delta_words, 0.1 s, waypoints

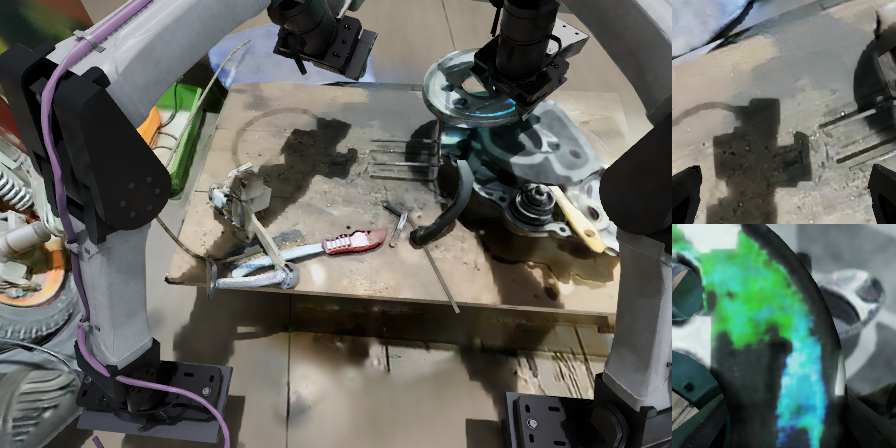R 244 434 437, 23 96 13, 57 -3 -82, 54. L -19 405 503, 23 87 43, 88 0 -47, 85. Camera 618, -4 88 47, 100 4 0

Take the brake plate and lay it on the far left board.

R left 29 up 7 away 25 tipaway 1 ccw 23 tipleft 1 close 24 L down 1 near 1 tipaway 0 close 1
